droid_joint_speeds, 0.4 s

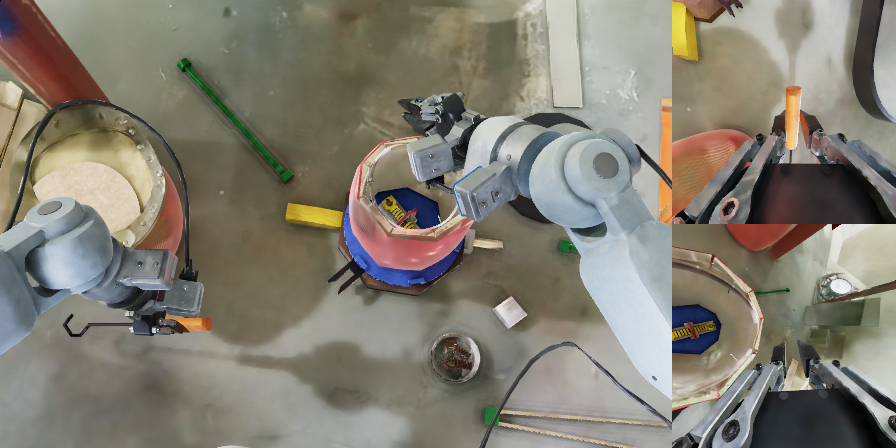R joints -37 58 -13 99 -40 5 -50, 518 19 313, 43 61 -67, 54 42 73, 19. L joints 71 -23 2 -108 3 25 58, 207 270 156, -13 -30 -95, -98 -8 16, 19. Camera 133 39 1247, 23 4 -97, 18 -98 0

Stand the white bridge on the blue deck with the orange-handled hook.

[0.00, 0.00, 0.00, 0.00, 0.00, 0.00, 0.00, 0.83, -0.09, -0.12, 0.24, 0.13, 0.36, 0.12, 0.08, 1.00]
